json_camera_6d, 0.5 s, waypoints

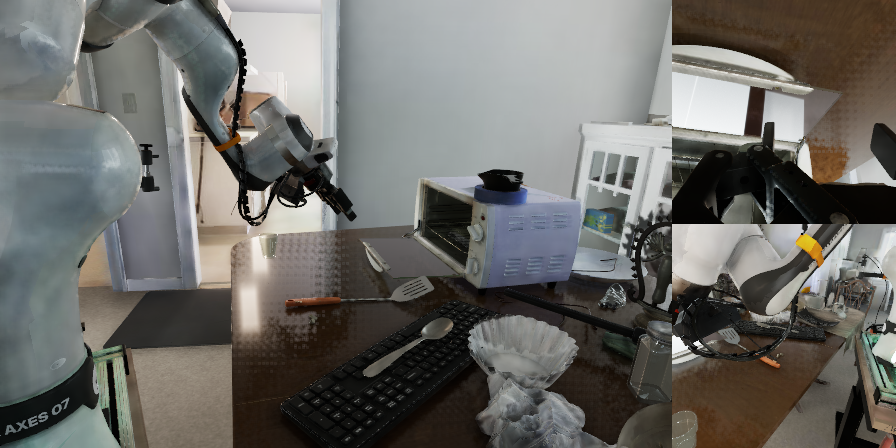R 25 -25 1046, 55 68 48, -44 -25 86, 72. Camera 394, 1 -96 -28
{"arm": {"position": [0.025, -0.025, 1.046], "rotation": [-0.709, 0.686, -0.165, -0.445, -0.253, 0.859], "gripper": 0.072}}

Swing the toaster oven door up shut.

{"arm": {"position": [0.036, 0.059, 1.095], "rotation": [-0.548, 0.826, -0.132, -0.552, -0.239, 0.799], "gripper": 0.002}}
